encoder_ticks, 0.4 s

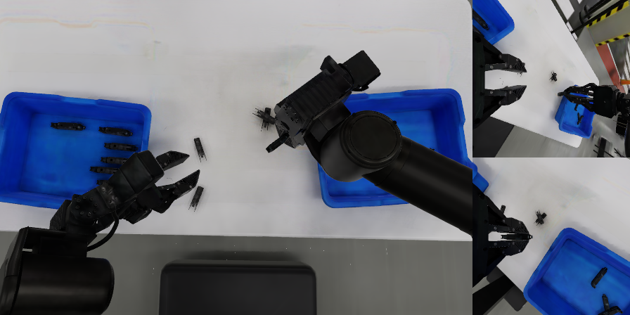R joints -67 -34 78 -100 -161 -25 -87, 454 -95 115, -3 3 -100, -79 -62 0, 14. L joints -1 30 -17 -145 -15 78 -55, 381 102 143, 41 -54 -73, -80 -59 -2, 31. Camera 300 8 851, 14 0 -99, 2 -100 0
1287,1656,2937,914,221,1765,1063,14,2040,2385,1856,401,1876,2936,1420,31

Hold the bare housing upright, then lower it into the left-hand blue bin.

1222,1732,3016,921,207,1754,1077,0,2139,2236,1812,353,1821,2902,1559,32
